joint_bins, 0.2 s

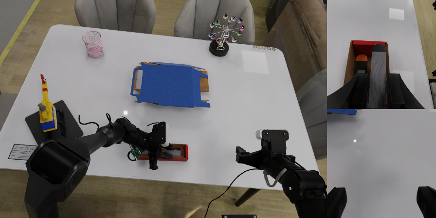R joints 0 53 -43 2 42 1, 248 -278 196, 62 3 -78, 5 -100 0, 74. L joints -30 117 -64 -73 50 113, 279 -31 55, -5 -77 -64, -100 1 6, 18. Camera 6 47 814, 51 -6 -86, 3 -100 9

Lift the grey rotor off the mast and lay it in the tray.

128 128 128 128 128 128 212 128 128 128 128 128 129 49
